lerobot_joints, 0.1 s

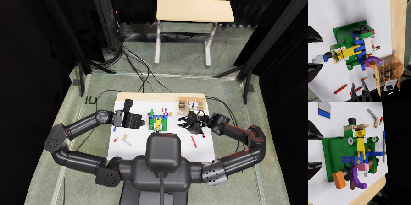R joints -103 -70 140 -115 -61 -6 25, 377 -146 126, 15 81 -57, 98 -20 -1, 36. L joints -127 77 -129 -134 151 38 31, 324 127 243, 23 -57 -79, -33 -81 49, 36. Camera -88 36 1337, 46 1 -89, 3 -100 1
{"right_j1.pos": -102.7, "right_j2.pos": -69.5, "right_j3.pos": 140.2, "right_j4.pos": -115.3, "right_j5.pos": -61.1, "right_j6.pos": -5.5, "right_j7.pos": 25.3, "right_grip.pos": 34, "left_j1.pos": -126.9, "left_j2.pos": 76.7, "left_j3.pos": -128.8, "left_j4.pos": -134.4, "left_j5.pos": 151.0, "left_j6.pos": 37.7, "left_j7.pos": 31.2, "left_grip.pos": 35}

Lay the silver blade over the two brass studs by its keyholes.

{"right_j1.pos": -102.7, "right_j2.pos": -69.5, "right_j3.pos": 140.2, "right_j4.pos": -115.3, "right_j5.pos": -61.1, "right_j6.pos": -5.5, "right_j7.pos": 25.3, "right_grip.pos": 34, "left_j1.pos": -130.3, "left_j2.pos": 78.6, "left_j3.pos": -131.0, "left_j4.pos": -132.3, "left_j5.pos": 148.4, "left_j6.pos": 43.5, "left_j7.pos": 27.7, "left_grip.pos": 34}
